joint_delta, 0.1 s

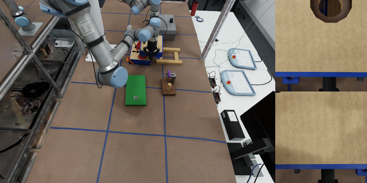R joints 40 -55 101 -100 118 -29, 480 -177 142, 0 0 -100, 100 -4 0, 22. L joints -41 -126 -99 -83 -118 33, 493 181 142, -1 0 -100, -100 4 1, 22. Camera 421 -1147 986, -3 58 -82, 100 6 1

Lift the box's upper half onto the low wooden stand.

R519516467515509481478 L483481534490493510478
